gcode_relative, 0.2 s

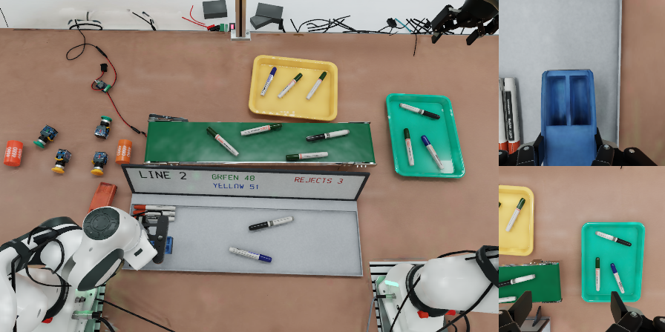R 595 -545 421, 1 0 -100, -6 -100 0, 89. L 126 285 78, -1 0 -100, -100 5 1, 52. Camera 7 3 1092, 34 -3 -94, -1 -100 3

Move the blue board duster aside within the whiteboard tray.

T1 G91 G1 X5.7 Y16.6 Z-3.7 A0.0 B-1.0 C-1.0 S88.6
T2 G91 G1 X1.0 Y-7.6 Z-10.2 A0.0 B0.0 C0.0 S12.4
